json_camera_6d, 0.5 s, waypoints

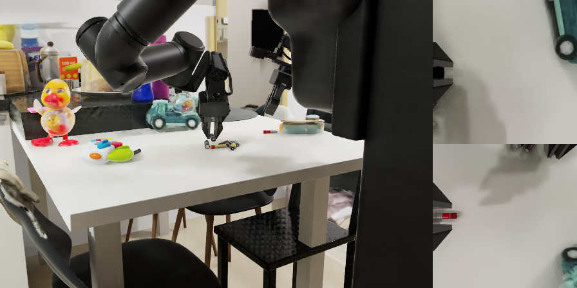R 166 -109 1283, -36 91 19, -8 -23 97, 19. L -12 -33 1157, -5 75 66, 99 -3 10, 13. Camera 272, 0 -97 -23
{"right": {"position": [0.166, -0.109, 1.283], "rotation": [-0.930, -0.333, -0.155, -0.079, -0.231, 0.970], "gripper": 0.019}, "left": {"position": [-0.012, -0.033, 1.157], "rotation": [-0.098, -0.659, 0.746, 0.994, -0.030, 0.105], "gripper": 0.013}}

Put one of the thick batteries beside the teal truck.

{"right": {"position": [0.166, -0.109, 1.284], "rotation": [-0.930, -0.333, -0.155, -0.079, -0.231, 0.970], "gripper": 0.019}, "left": {"position": [-0.012, -0.057, 1.126], "rotation": [-0.097, -0.663, 0.742, 0.994, -0.028, 0.105], "gripper": 0.000}}
